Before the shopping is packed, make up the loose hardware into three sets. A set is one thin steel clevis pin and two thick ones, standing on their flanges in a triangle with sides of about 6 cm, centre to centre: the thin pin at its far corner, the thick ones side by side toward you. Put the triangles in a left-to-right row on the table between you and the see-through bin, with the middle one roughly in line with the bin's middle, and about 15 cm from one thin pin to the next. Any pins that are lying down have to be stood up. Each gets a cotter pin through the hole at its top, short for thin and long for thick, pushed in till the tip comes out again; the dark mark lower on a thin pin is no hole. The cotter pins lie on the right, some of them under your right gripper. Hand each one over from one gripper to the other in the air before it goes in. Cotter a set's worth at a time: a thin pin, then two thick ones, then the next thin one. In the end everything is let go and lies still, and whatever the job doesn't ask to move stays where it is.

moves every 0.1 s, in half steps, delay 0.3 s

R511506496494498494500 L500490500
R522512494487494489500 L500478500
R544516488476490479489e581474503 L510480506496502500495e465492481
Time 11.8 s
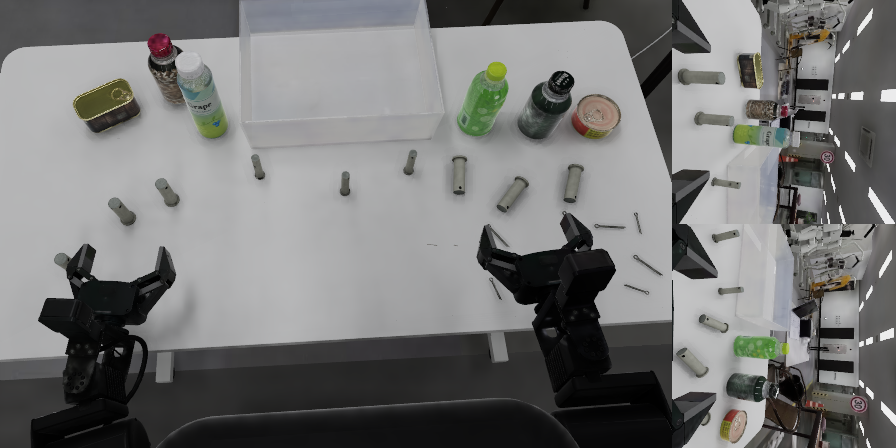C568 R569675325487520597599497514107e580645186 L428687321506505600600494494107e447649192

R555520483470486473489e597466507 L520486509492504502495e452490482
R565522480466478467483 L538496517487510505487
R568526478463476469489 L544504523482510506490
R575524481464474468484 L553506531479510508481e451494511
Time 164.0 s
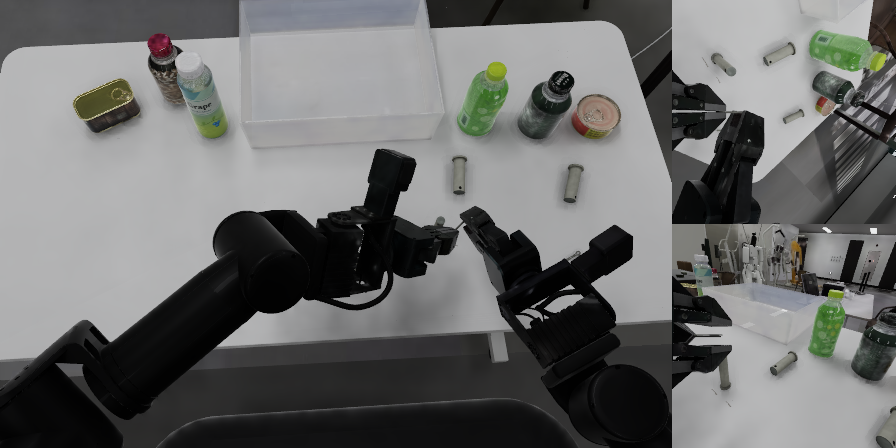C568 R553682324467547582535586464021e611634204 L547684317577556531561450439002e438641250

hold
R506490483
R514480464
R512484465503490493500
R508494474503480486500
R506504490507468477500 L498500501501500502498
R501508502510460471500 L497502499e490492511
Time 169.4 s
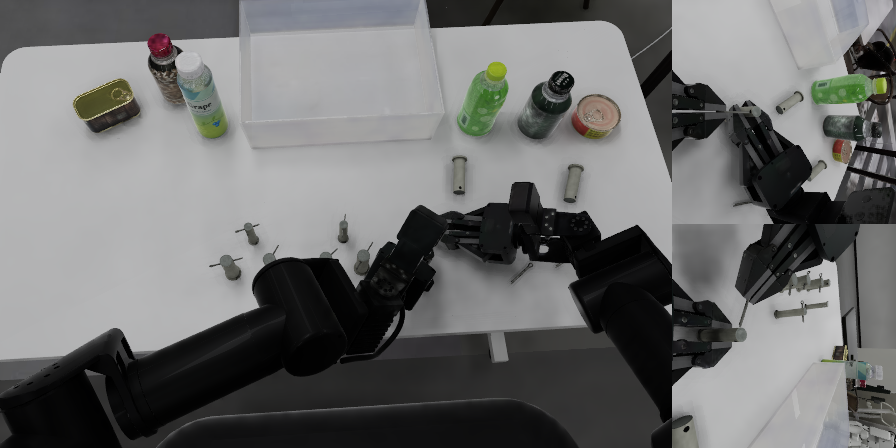C568 R544706329413543524526500597013e593635248 L539698319544564563582500443003e439642248

L500500507
L501498506
L500498504
L499498503
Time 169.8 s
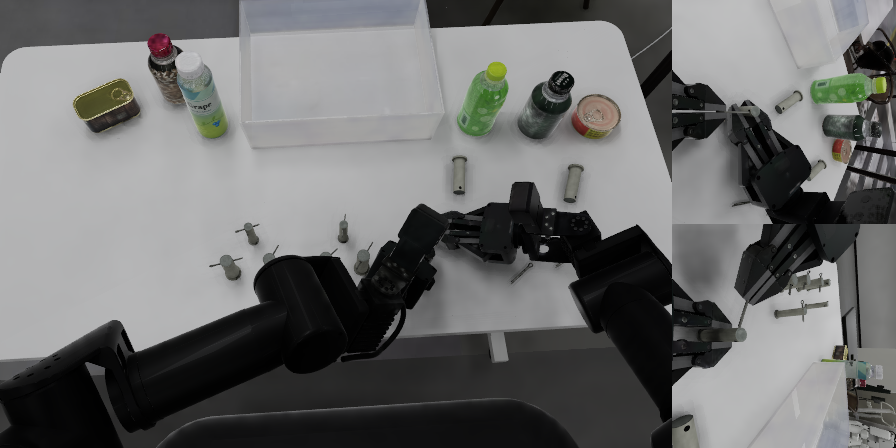C568 R544706329413543524526500597013e593635248 L539698319544564563582500442003e439641250

hold
hold
L502500508
L504500511
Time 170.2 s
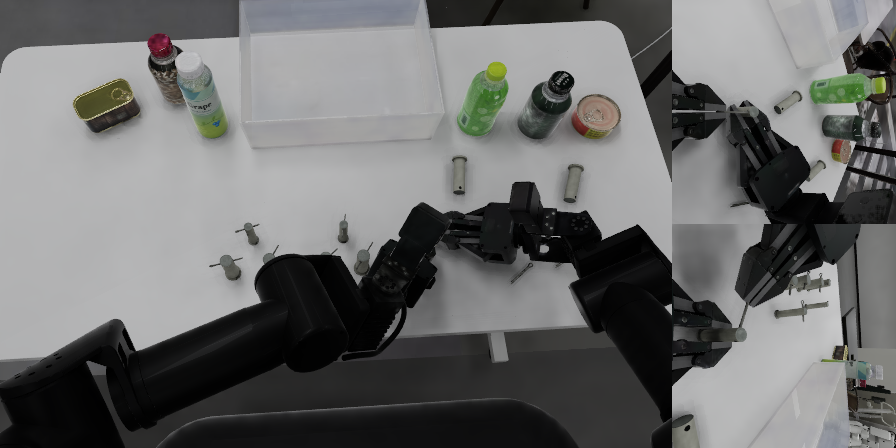C568 R544706329413543524526500597013e593635248 L539698320544564563582500442003e440641250

L506498510
L507498512
L508500514
L506500510
L505498509
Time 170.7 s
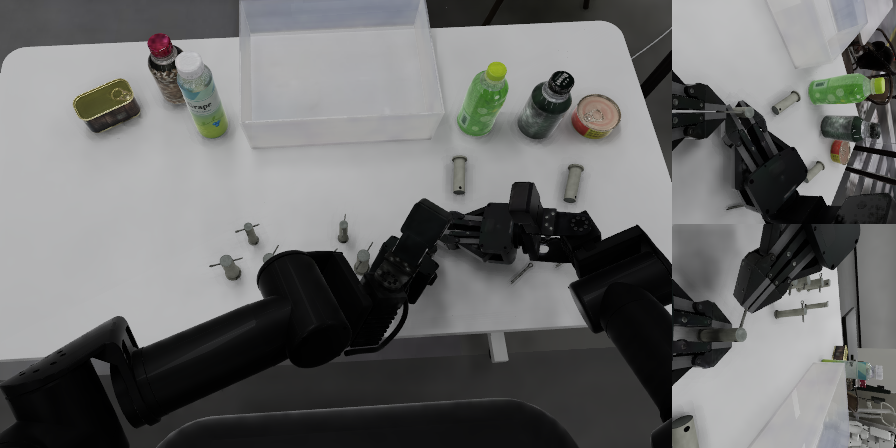C568 R544706329413543524526500597013e593635248 L540698321544564563582500442003e441640251

L507498512e505490516
L506498510e502490515
L503500505
hold
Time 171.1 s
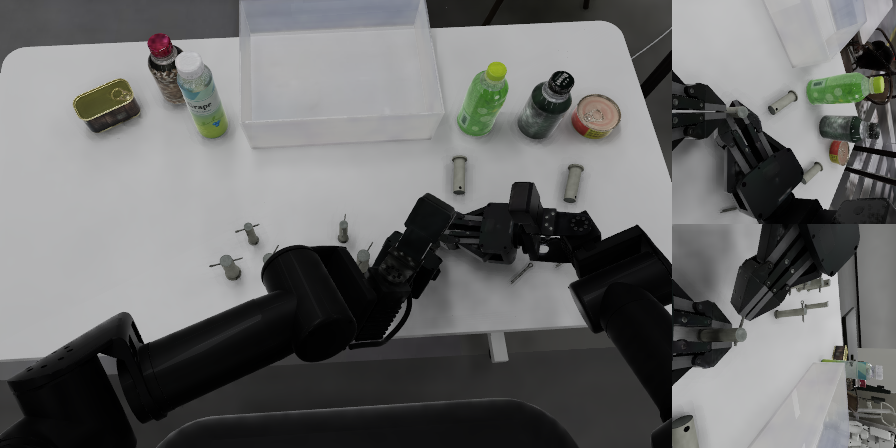C568 R544706329413543524526500597013e593635248 L541698323544564563582500443003e443640252

hold
hold
R500500500500500500518 L499500498502502499515
R500500500500500500518 L499500498502502499515
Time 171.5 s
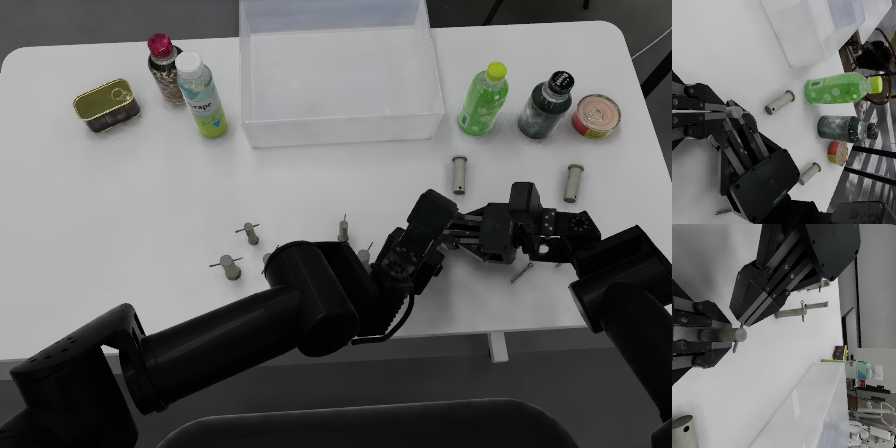C568 R544706329413543524526500597013e593635248 L542698324544564563582500442003e443639254

R500500500500500500515 L497502499500500500512
hold
hold
hold
hold
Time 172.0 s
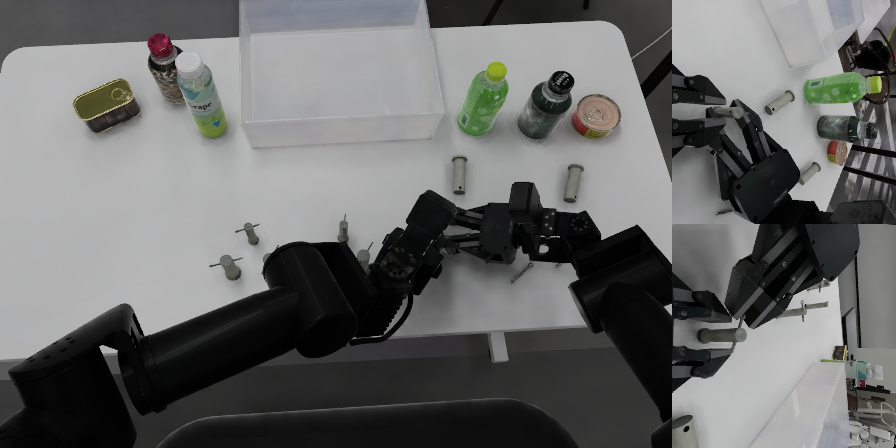C568 R544706329413543524526500597029e594635247 L542698324544564563582500442016e443639254

R519490496 L497500495
R538480489 L495498491
R560462488 L490498487
R565446484 L486498485
R562442491503500498500 L485496483
R555446495 L486492485
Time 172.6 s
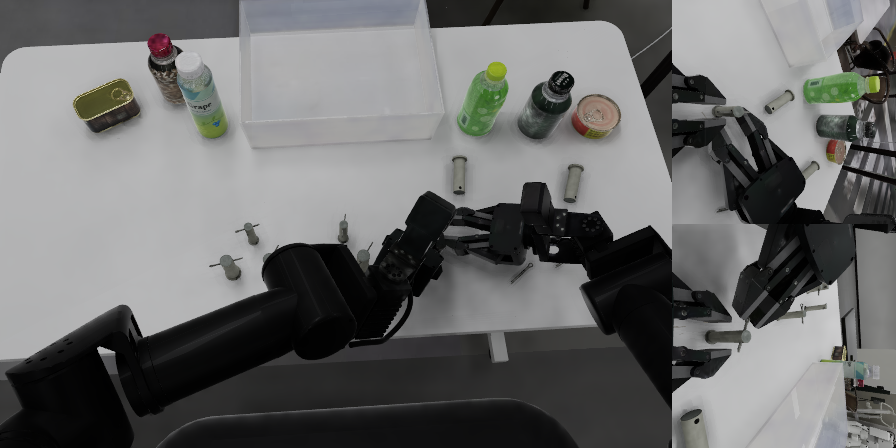C568 R548703328413543523526500597030e598633245 L541697323545563563582500442016e442639254

R540466504517500485500 L490484487
R534484510531500474500 L492478491
R529492510537494469500 L489472490
R535498512539494463500 L485468490
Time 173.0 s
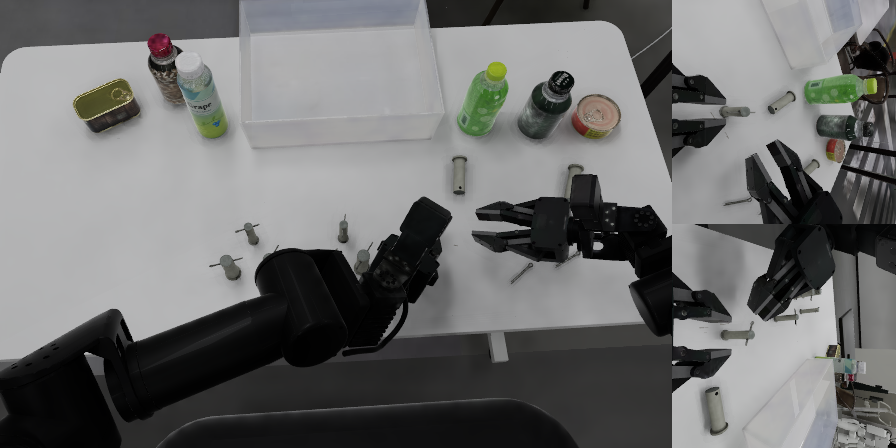C568 R560693326414545525526496596030e610628239 L539695321545563563582500442016e439639253

R538498517537492460500 L477470493e470488508
R537500515534490459500 L471474494e467486508
R537498520534488459500 L460482498499498503500
R538498521533488457500 L454488497
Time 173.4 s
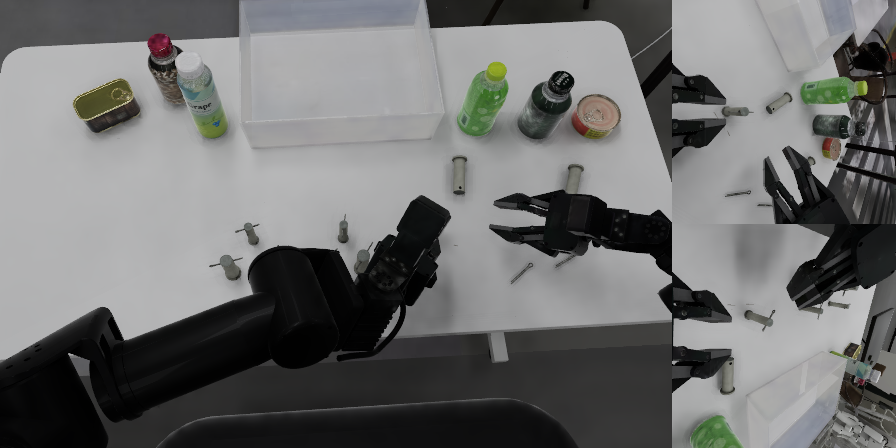C568 R567692329426556536518465592030e617623236 L537690318545564563582499442016e435638252

R539498523530486457500 L448492498498496504500
R537496520527484456500 L446496495496496505500
R538496521525484452500 L446496495
R538496521522484452500 L444498496497496502500
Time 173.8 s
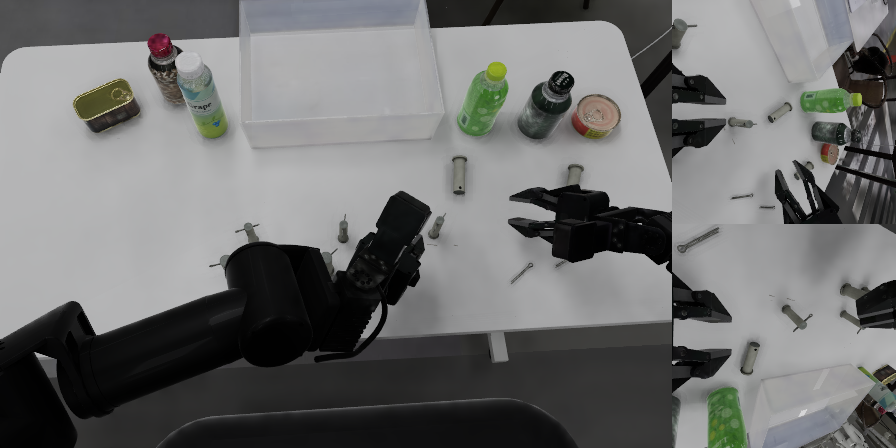C568 R575693333442568545495442581030e621618235 L530686318544564563582500443016e428636253

R536496521521482453500 L443500494495496503500
R537498520518482452500e504494502 L445498493
R538498521515480451500e500496507 L444498496498498504500
R537496522514480452500 L445498493497496502500e463492478
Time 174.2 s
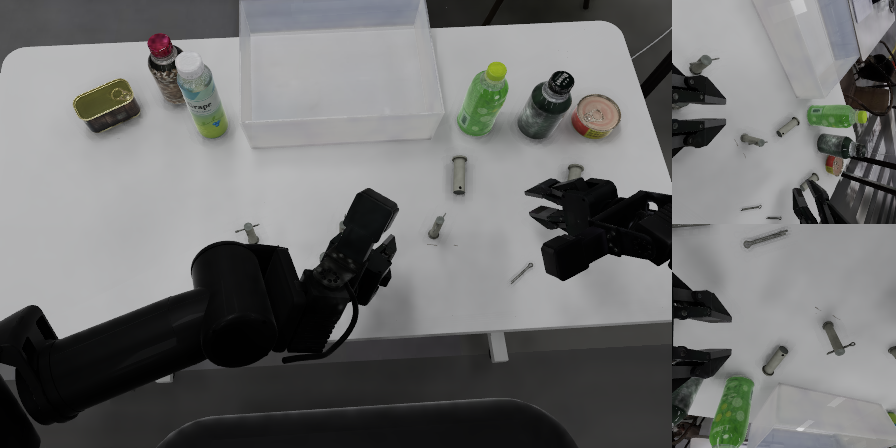C568 R583693337461576552464436568030e624614235 L520685317541567562584499445016e420634250

R535496523509480453500 L448498494497496502500e467492476
R536498521505480450500 L449500493495496503500
R535496523503478450500 L455500494
R532498523501478451500 L459498497
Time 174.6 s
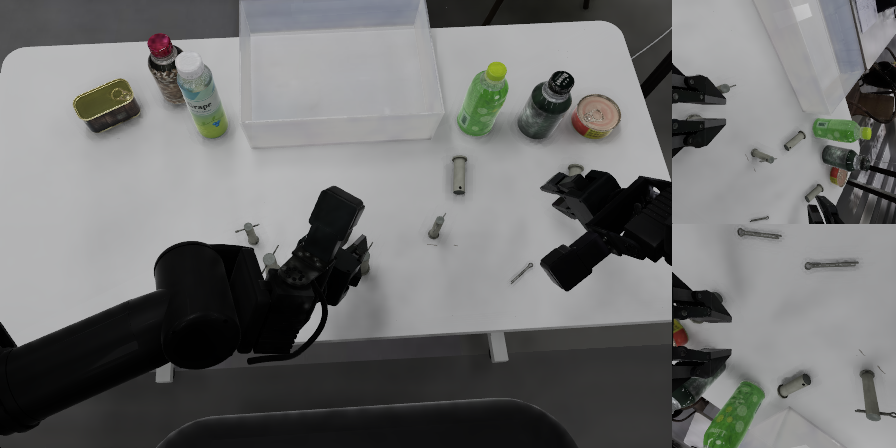C568 R592694341482581556433449554030e624612236 L510683316539568562585499447016e412632247

R535498523499478452505 L466500494497498502500
R536498521496480454505 L473498498
R529496518496484465500 L478498499
R520496514496488474500 L482502497
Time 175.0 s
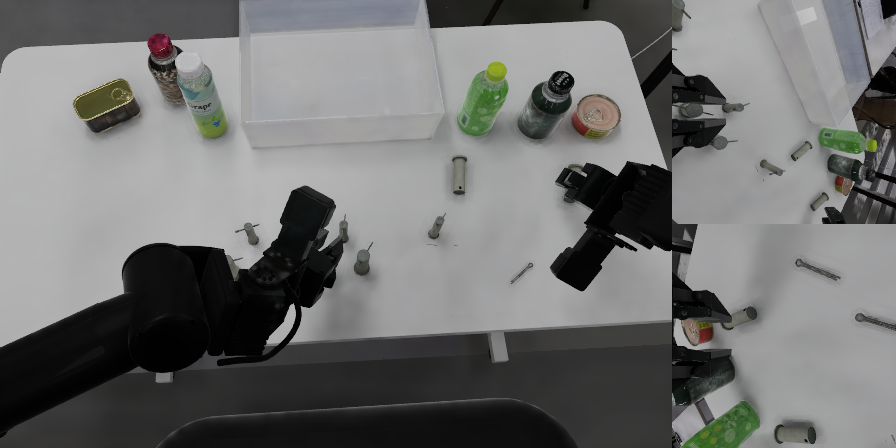C568 R600694344504583556412477541030e623611241 L501683315537570561586499449016e407629245

R511498507499496487500 L489502497
R502500503 L495500499
R501500502
hold
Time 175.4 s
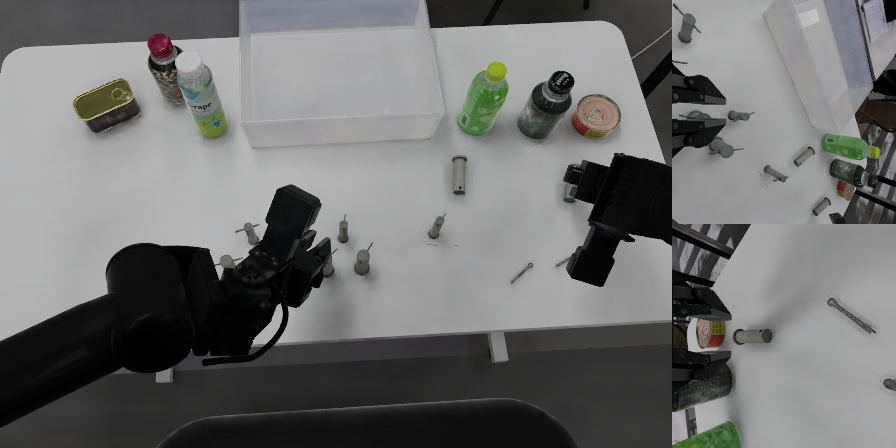C568 R605694347518582555405500531034e621610246 L498683315537571561586499449016e404628244

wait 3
R503522505
R505542509
R504556507
R505560509
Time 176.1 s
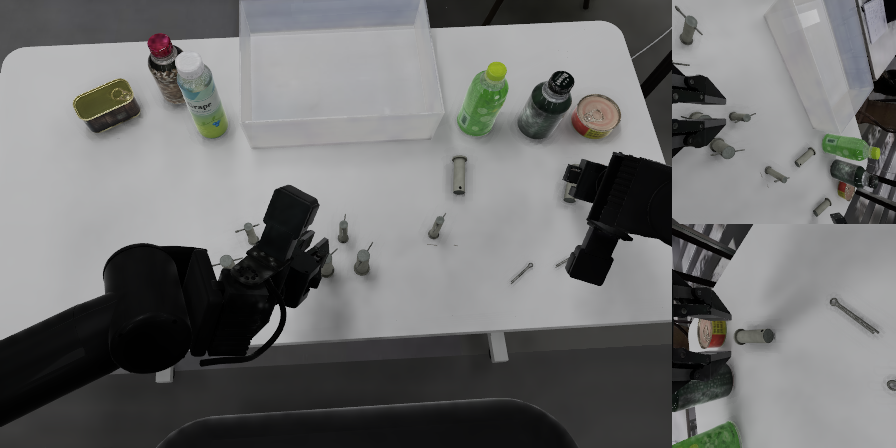C568 R605695348518582555405500532034e620611247 L497683315536571561586499449016e403627243

R504550507
R505536504
R504516502500500500466
R501504502500500500466
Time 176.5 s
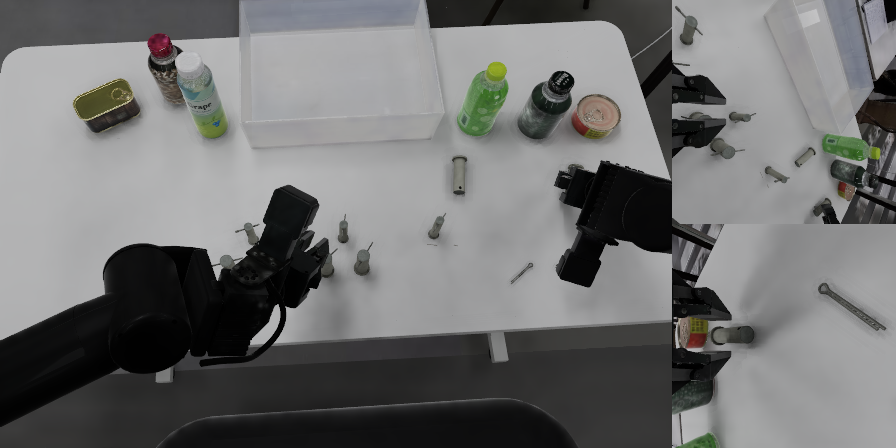C568 R605705350518582555405500531034e615615249 L497683315536571561586499449016e403627243

R501498502500500500478
R500498500500500500482
R500498500500500500481
R500498500500500500481
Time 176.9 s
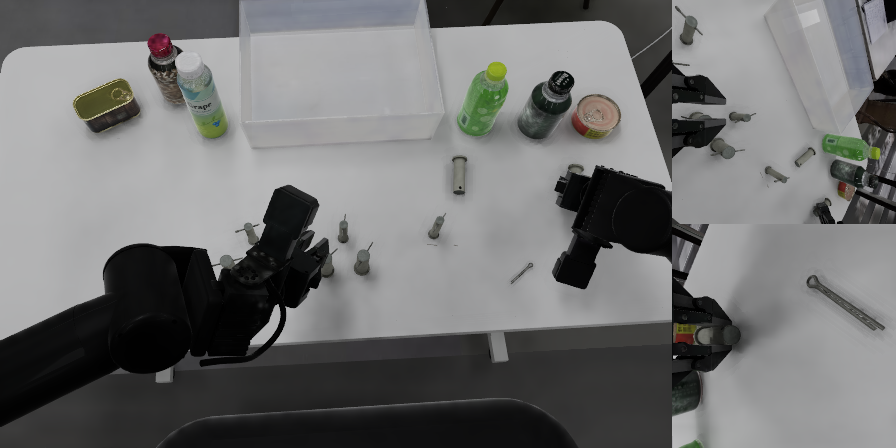C568 R606708350518582555405500532019e613616250 L497683315536571561586499449016e403627243

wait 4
R500478500
R498456501
R495444503503506505490
R487448501507514512490
R480460493513526522490
R474468488517536529490
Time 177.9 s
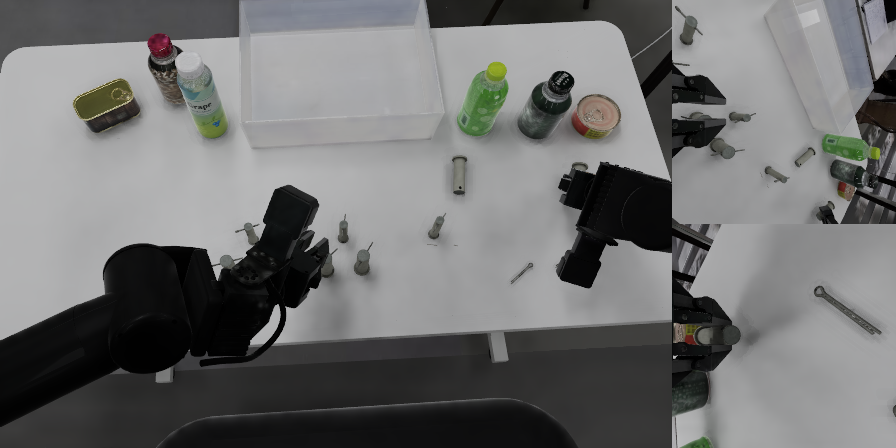C568 R606703349519582554405500533019e616615249 L497683315536571561586499449016e403627243

R468474482517540532490
R463478480516540535490
R462484479517540536490
R461488477517540536490
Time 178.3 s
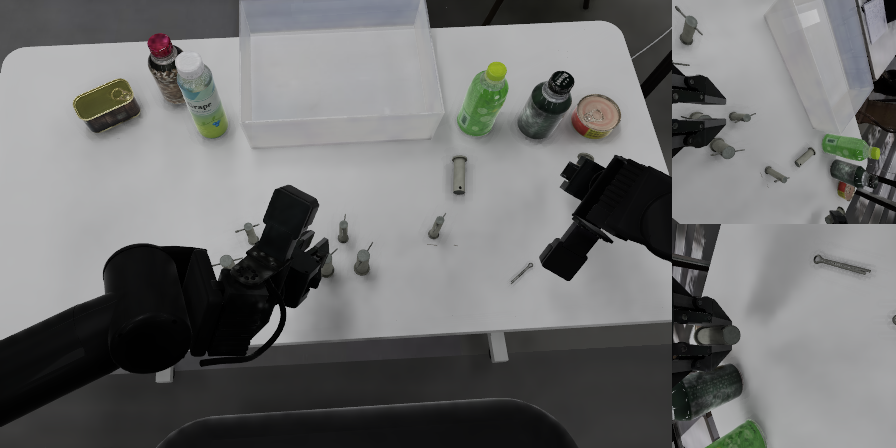C568 R602695348517580558416481551019e619615243 L497683315536571561586499449016e403627243

R454496474515538537490
R450500474514536538490
R450502474515538540490
R450502474515538540490
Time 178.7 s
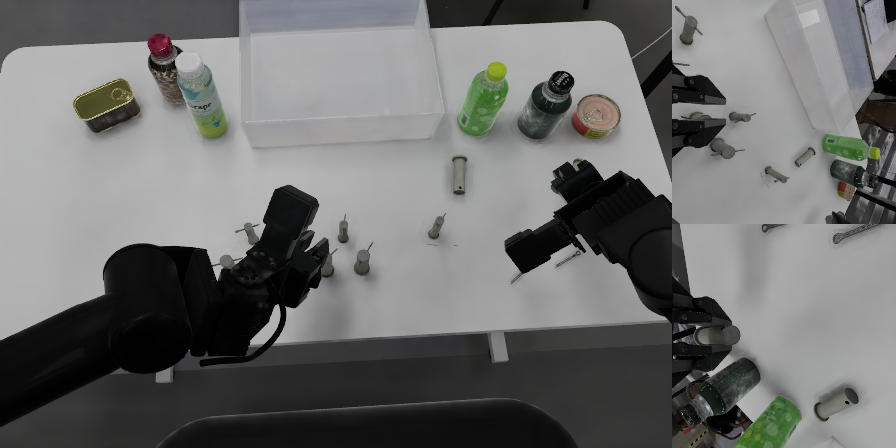C568 R594691344515576563442455568019e619620235 L497683315536571561586499449016e403627243

R448506471515536540490
R449506472515538540490
R449506472513538541490
R449506472514536543490
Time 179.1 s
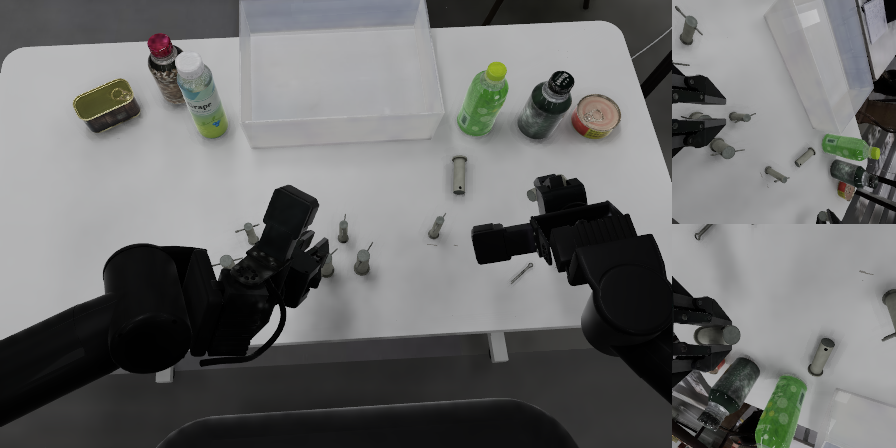C568 R585691339512573567477436573019e614629228 L497683315536571561586499449016e403627243

R451504473514536543490
R453504472512536544490
R451504473512536544490
R454504474512536544490
